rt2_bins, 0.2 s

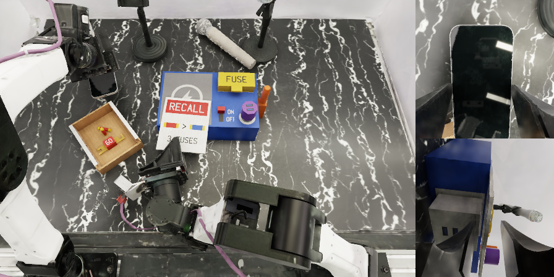R 273 80 83, 98 21 -5, 3 9 100, 31. L 494 297 93, 63 15 -76, 30 -95 5, 71. Camera -2 1 717, 42 0 -91, 0 -100 0

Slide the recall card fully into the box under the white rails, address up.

0 128 128 128 128 128 128 171 128 128 128 128 128 128 172
